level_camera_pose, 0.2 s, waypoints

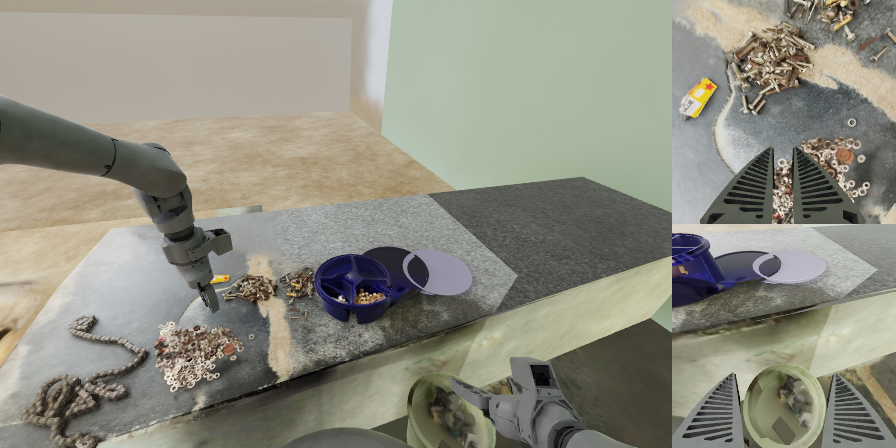R 322 626 312, 0 71 71, 100 0 0, 119. L -333 574 487, 0 100 4, 74 3 -68, 24. Base. Camera 637, 0 55 84, 100 0 0
R581657328500571571600500500119 L417643372500600504574503432024 B500500500

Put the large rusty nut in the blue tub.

L407646365500600500574500433024
